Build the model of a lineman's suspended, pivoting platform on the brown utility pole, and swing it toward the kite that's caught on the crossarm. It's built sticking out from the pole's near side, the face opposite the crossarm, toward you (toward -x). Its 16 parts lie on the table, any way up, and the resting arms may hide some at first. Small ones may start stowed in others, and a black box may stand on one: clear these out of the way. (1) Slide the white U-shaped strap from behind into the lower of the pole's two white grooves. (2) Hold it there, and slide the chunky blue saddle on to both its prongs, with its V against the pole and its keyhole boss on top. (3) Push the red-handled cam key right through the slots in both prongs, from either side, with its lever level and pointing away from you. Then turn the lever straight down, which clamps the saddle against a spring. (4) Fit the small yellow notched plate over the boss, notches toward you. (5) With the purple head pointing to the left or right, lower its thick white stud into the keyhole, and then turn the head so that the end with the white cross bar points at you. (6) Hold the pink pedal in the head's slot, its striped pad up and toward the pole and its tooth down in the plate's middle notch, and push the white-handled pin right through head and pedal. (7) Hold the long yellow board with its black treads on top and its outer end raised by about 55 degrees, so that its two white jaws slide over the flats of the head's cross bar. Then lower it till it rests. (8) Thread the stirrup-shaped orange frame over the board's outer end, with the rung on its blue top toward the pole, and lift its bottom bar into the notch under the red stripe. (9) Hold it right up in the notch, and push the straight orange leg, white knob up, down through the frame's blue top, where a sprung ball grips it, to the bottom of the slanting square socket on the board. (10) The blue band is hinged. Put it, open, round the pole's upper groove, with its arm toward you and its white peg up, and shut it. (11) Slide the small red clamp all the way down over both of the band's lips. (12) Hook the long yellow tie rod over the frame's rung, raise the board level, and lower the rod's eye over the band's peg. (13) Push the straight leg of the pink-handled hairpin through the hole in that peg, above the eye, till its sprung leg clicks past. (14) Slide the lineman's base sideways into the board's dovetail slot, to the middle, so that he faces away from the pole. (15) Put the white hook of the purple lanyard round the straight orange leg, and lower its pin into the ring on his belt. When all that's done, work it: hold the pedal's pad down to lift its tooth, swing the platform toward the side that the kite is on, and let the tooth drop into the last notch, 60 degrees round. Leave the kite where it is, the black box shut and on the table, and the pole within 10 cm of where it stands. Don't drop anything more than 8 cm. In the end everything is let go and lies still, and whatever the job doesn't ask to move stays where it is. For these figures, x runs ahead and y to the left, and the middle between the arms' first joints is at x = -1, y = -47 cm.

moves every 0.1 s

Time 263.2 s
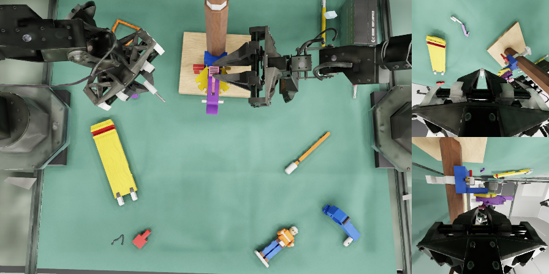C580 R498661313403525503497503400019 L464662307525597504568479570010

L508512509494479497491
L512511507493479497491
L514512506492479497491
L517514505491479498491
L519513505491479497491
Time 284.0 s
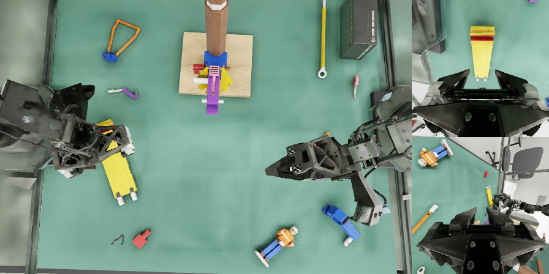C580 R525658260424560477438422501027 L439687271502600491593501536070

R521501474483508488500
R522499474483508488500
R523499474484507488500
R523498476484508487500
R525499476484508487500
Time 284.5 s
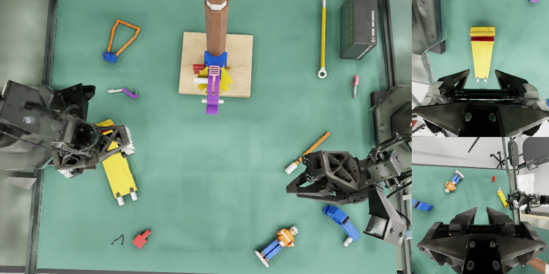C580 R535659251433568471426439528027 L439687271502600491593502536070

R526498476485508487500
R528499477486508486500
R528499478486509485500
R529499479486509485500
R530498479487509485500
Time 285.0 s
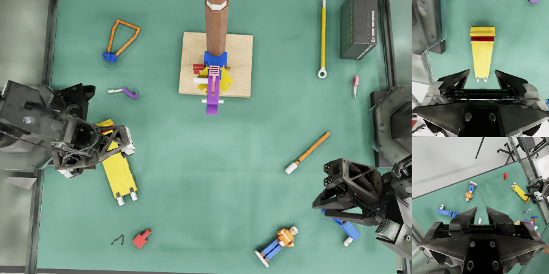C580 R547659243444575465422465551027 L439687271502600491593502536070

R531499481488509484500
R529498483490508486500
R522498488493505489500
R518498489494504492500
R515499491495504492500
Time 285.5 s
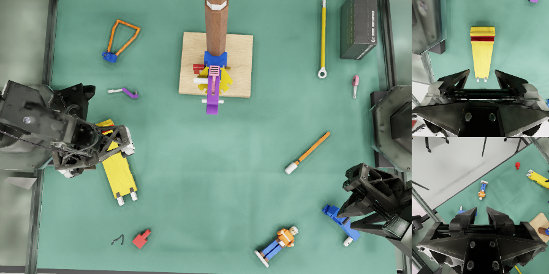C580 R558659239453580461424486564027 L439687271502600491593502536070

R514498491496503493500
R512499492497502494500
R508499493497501496500
R507498494498501497500
R508498494498502496500
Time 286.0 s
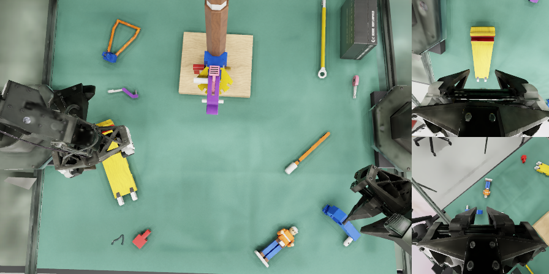C580 R562659237458581460426495567027 L439687271502600491593502536070

R509499494498502496500
R509499493498501496500
R507499494498501497500
R504499495
R502499496
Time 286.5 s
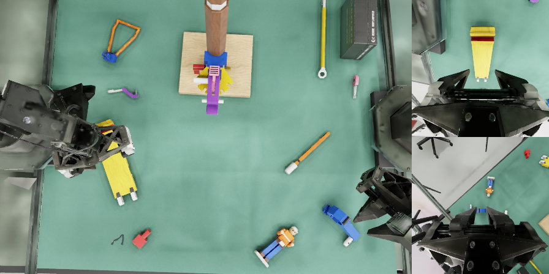C580 R564658237460582459428499569027 L439687271502600491593502536070

R502499496
R502500497
R502500496
R500500497
R500499498
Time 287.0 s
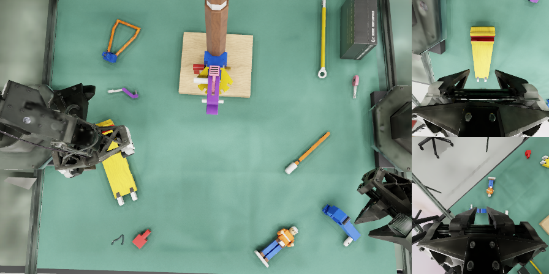C580 R565658236460582459428500569027 L439687271502600491593502536070

hold
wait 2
L500510500
L499519499
L500517499
L500515498
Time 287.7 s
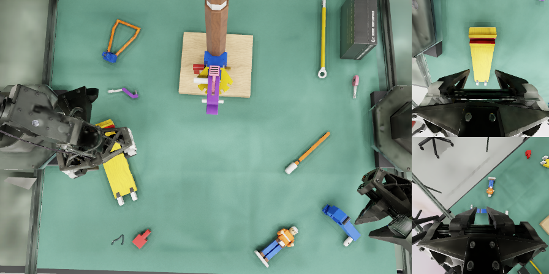C580 R565658236460582459428500569027 L439692271501600491593502536070

L500514497
L499514497
L499511498
L499509499
L500509499
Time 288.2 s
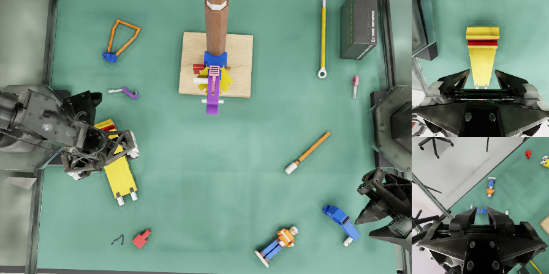C580 R565658236460582459428500569027 L439697271502600491593502536070

L499509499
L499509498
L498506499
L499503499
hold
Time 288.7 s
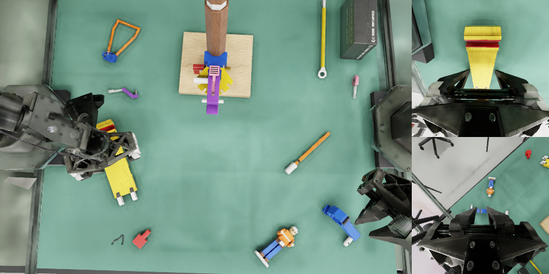C580 R565658236460582459428500569027 L439700270502600491593502536070

hold
hold
hold
L499501499501500500493
L500500499501500500493
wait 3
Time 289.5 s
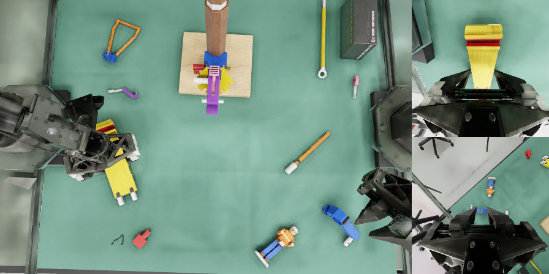C580 R565658236460582459428500569027 L439700270502600491594502535064

hold
L501500501500499500476
L501500500500500500476
L501500500500500500487
L500500500500500500489
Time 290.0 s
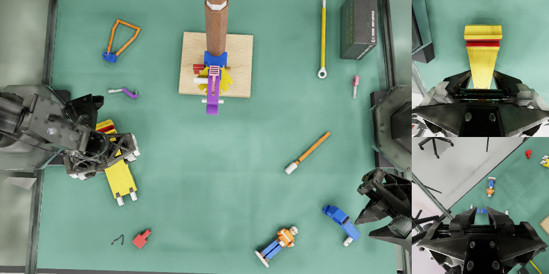C580 R565658236460582459428500569027 L439700270502600492594502535052

L501500500500500500489
L500500500500500500489
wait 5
L501488500
L501477501
L510468500505503498490
L517467501511505497490
L523472500516508497490
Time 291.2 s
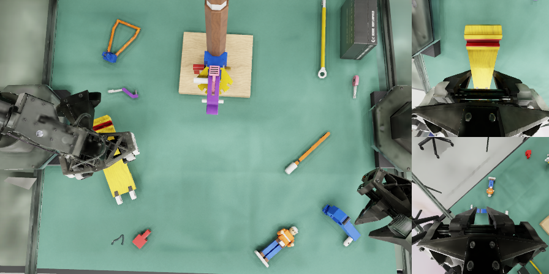C580 R565658236460582459428500569027 L441691271501600500594499534052

L527476500519510497490
L528479500520510497490
L528480500520510498490
R488497508500498500540 L526481501519510498490
R476491516499497501540 L525482501518509498490
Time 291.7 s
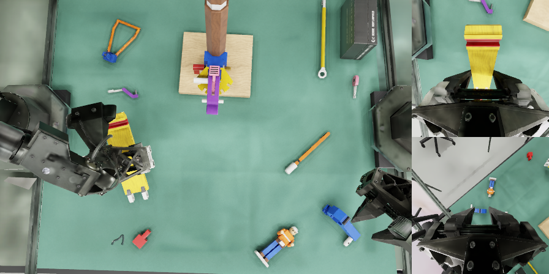C580 R563658237462582458425499566050 L451683272504596529598490519052

R471490520498500500528 L521485500514507498490
R469489520497500499509 L520485499513507497490
R469488518496498499500 L518485500513507498490
R466487521496498499500 L519485500513507498490
R477489515497499499500 L515488499509505498490
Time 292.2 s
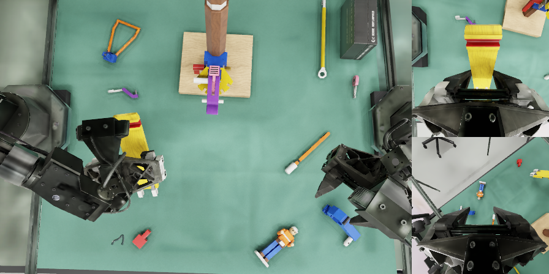C580 R550654246463581455422500563069 L458678272508588547599487508052

R477489514497499500500 L515488499509505497490
R473488515497497500500 L517486499511505497490
R467486521496497500500 L519484499513506497490
R476489516497499500500 L515486499509505498490
R477489515497499500500 L515486499509505498490
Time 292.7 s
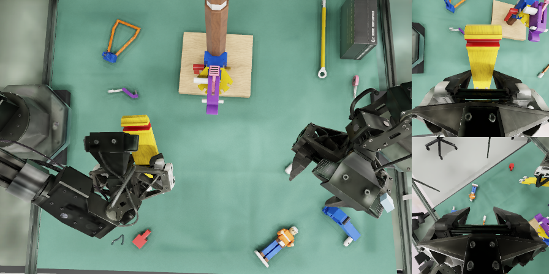C580 R538650253465580451419501559069 L464675273512579560599485500052

R474487515497497500500 L517485499511506498490
R467485522497497501500 L519483499513507498490
R477488516497498501500 L514486499509505498490
R477488515497498501500 L515486499509505498490
R474486516497497501500 L517485499511506498490
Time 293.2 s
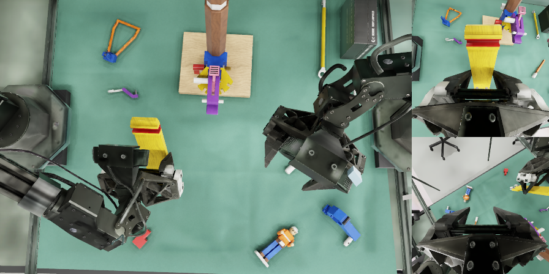C580 R527646259467579447416502555069 L469671273517569570598485492052

R468484521497497501500 L519483498513508498490
R478488516497498501500 L514485498509506498490
R478487515497497501500 L515484498509506498490
R473485517497496501500 L517483499511506498490
R468482521497497501500 L519482499513507497490
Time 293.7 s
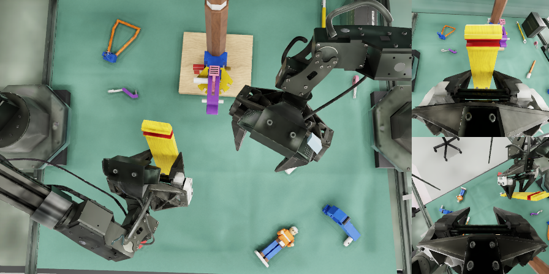C580 R515642267470577444413503550069 L475667273523557579597486482052

R479487515498498501500 L514485498510505497490
R479486515498497502500 L515484498510506498490
R475483517497496502500 L519480498512507498490
R474483519497497502500 L519480498513507498490
R474483520497497502500 L520479499515507497490
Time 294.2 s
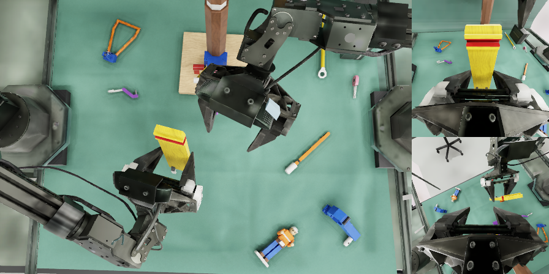C580 R503639274473576441411504546069 L481663274529542586596490472052

R477482517497497502500 L521478499516508497490
R483484513498497502500 L518480498513507497490
R486489507498498502500 L517480498512506497490
R487491501498498503500 L517481498511505497490
R490492499498498503500 L514482498510505498490
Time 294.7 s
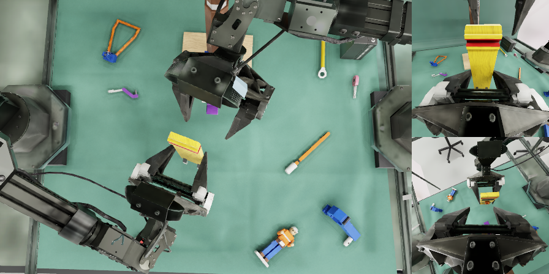C580 R494638278474575439410504543069 L488659274537524590593495463052

R494494496499499502500 L511484499507504498490
R497495495 L508486499505503498490
R499496493 L507487499503502497490
R500496491 L506487500503502497490
R500497491 L506487499503502498490
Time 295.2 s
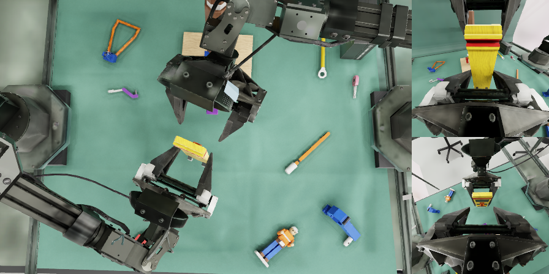C580 R492639277474574439410503543069 L491657273540518590591497459052

R501499491 L506487500503502498490
R502498493 L505488500502501498490
R504497495 L503489499
R505496496 L503489500
R504495496 L503490500
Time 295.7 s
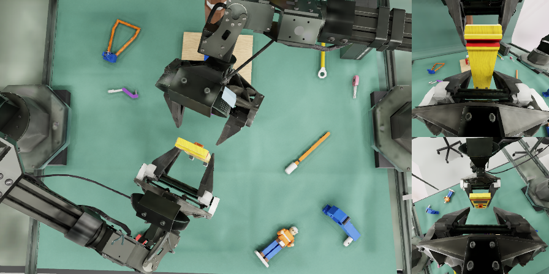C580 R491640276473574439410503543069 L491656273541516590591498459052

R504495497 L502489500
R505494496 L502491501
R504495497 L501493500
R503494497 L501494501
R503493498 L500495501
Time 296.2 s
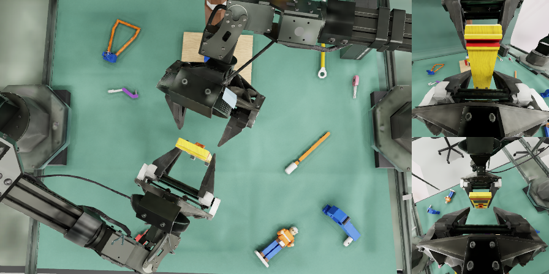C580 R492640276474574438410504543069 L492655273542515590591497458052

R502494499 L500496502
R501496499 L500498501
R500498500
hold
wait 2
R498506495
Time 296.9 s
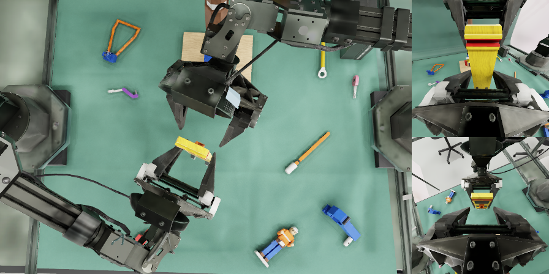C580 R492639275474574438410503543069 L492654273542515590591497458052

R496511492
R496511491
R496511492
R497512493
R496513495
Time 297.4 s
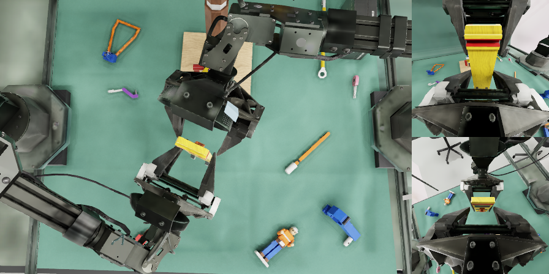C580 R491642272473574438409502542069 L492654273542515590591497458052

R496513495
R497513496
R497514497
R497515496
R497514497
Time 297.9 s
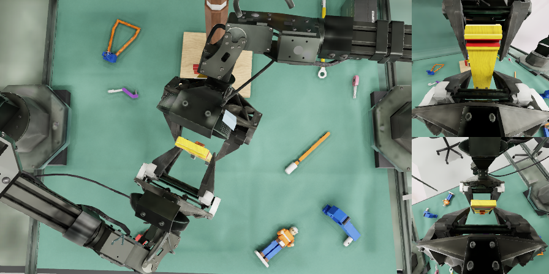C580 R490643270472574438410502543069 L492654273542515590591497458052

R497512499
R498511500
R498509500
R499510500
R499509501
R499510501499500499495
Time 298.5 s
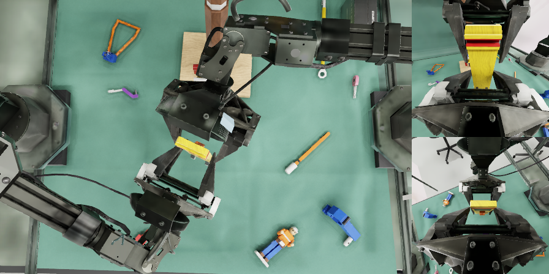C580 R490645269473574438409502542068 L492654273542515590591497458052

R499506500499500499495
R499505501
R499501501
hold
hold
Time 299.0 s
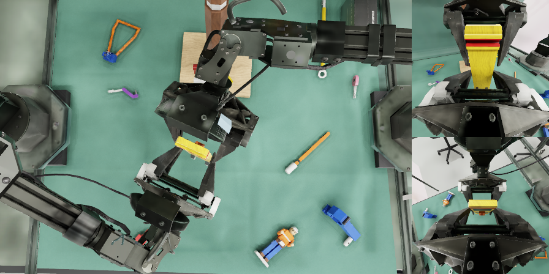C580 R490647269474573438409503542064 L492654273542515590591497458052

R500499502500500500476
R500499501500500500476
R499499500500500501487
R500499500500500500488
R500499500500500500488
R500500499500500500488
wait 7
L499500500500500500514
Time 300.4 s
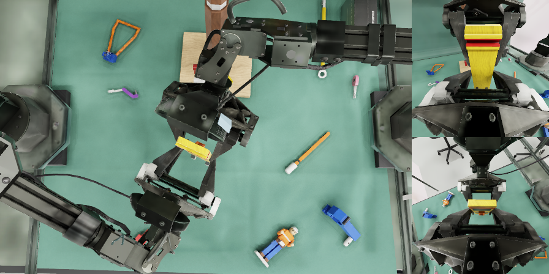C580 R490646269473573438409503542054 L492654273542515590591497458053

L499500500500500500510
L500500499500500500506
hold
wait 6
R503493502506496499490 L496498491
R506486504512492498490 L492497481
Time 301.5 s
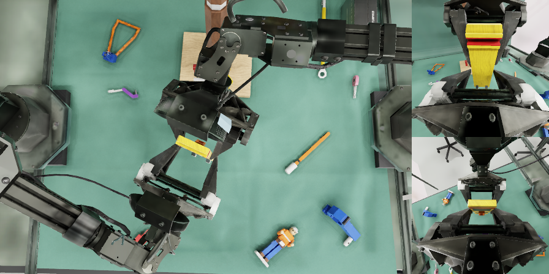C580 R490645270475576440409502541054 L491653272541515590591496459062

R507481506516489497490 L488495477501502501500
R509481505518487497490 L485494474501503502500
R509480506518487497490 L480488481501505505500
R509481507518487496490 L475480488501506507500
R508483507517489496490 L469476497501508510500
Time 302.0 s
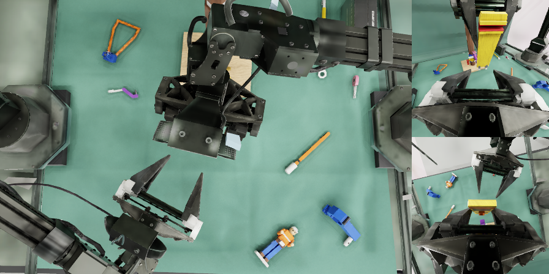C580 R494636273489590458403499522054 L484647264546517587588500453062

R507485506515490497490 L466477503502510512500
R506487505513491498490 L468481505502510512500
R506488505512491498490 L467484508503511512500
R505488505513491498490 L465487510504512512500
R505490504511493498490 L468491510504511511500
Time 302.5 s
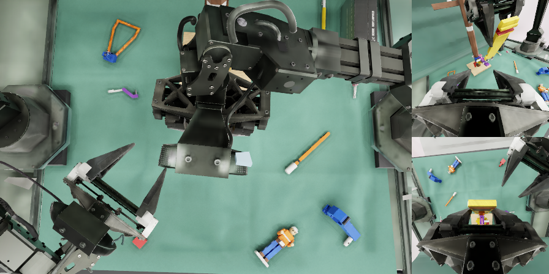C580 R497630276497597476400499510054 L470636267556523579579515440062

R505499502510493498490 L469496514505513512500
R504506503509493498490 L468499519507516513500
R502508502507495498490 L476502515506512510500
R501517500504498499490 L484508517507514508500
R501526499 L489513523509517507500
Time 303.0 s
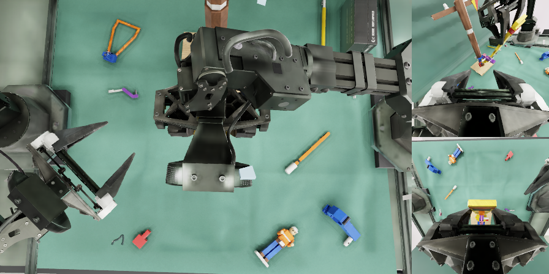C580 R497635276501599485400501503054 L460634275569526568562528427062

R502517500 L505521522508517504500
R504504499 L521526519507515502500
R505496500 L528530518507512501500
R504494500 L528534515505510503500
R504494500 L527539513504509505500
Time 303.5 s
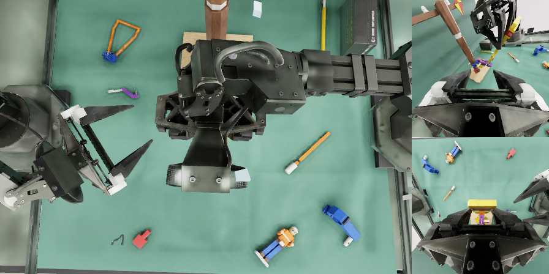C580 R497638276501599485400501504054 L469641282582522554546532417062

R504495499 L527542513503508507500
R503495500 L517533510503506506500
R502498500 L512534510502505507500
L509537511500504508500
L508538513500503509500
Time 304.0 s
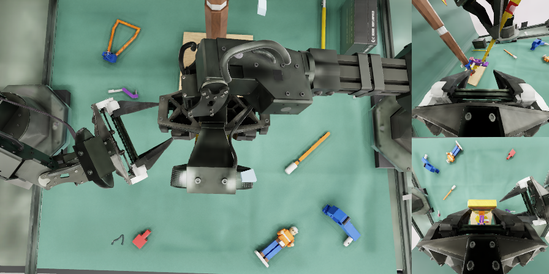C580 R498637276500599486400500503054 L477651285585526545536533413062

L506534512500502509500
L502527508501501507500
L500525508501500507500
L499525508501500507500
L498525508500500507500
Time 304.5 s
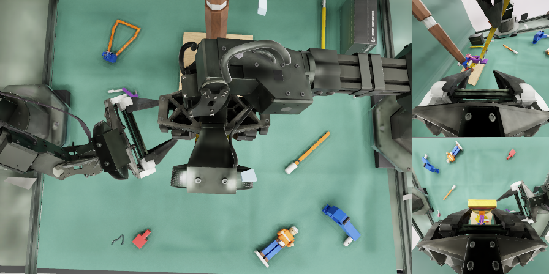C580 R498637276500599486400500503054 L479658287585531543532533411062

L497524508500500507500
L497523507501500506500
L497522507501500506500
L496522508501500506500
L496521507501499506500
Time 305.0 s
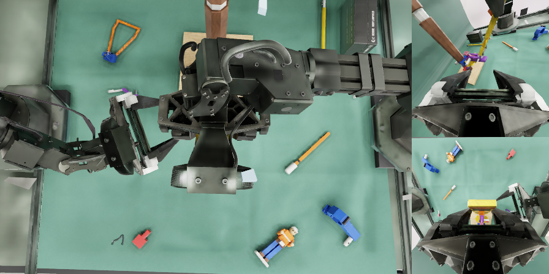C580 R498637276500599486400500503054 L480661288585534541530534411062

L495519506501499506500
L495516505501499505500
L495514505501499504500
L495514506501499504500
L495514505501499504500
